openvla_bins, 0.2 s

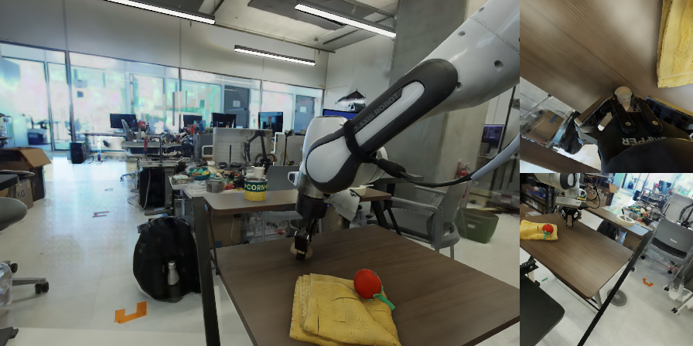R 110 205 648, -12 95 29, -41 22 -89, 28. Camera 335, 6 -98 -18

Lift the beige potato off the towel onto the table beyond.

128 128 128 128 128 128 0
